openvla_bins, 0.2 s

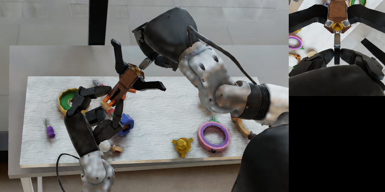R 22 -78 720, -19 34 92, -72 -68 10, 10, tips -18 91 121, -16 109 113, -53 60 56. L -57 1 713, 70 -70 14, -72 -69 8, 23, tips 2 67 127, 1 97 130, 42 40 58. Camera 780, 14 -61 -78

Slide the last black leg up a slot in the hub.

127 129 129 129 128 127 0 128 128 128 128 128 128 128 128 128 128 128 128 128 128 128 0 128 128 128 128 128 128 128 128 128
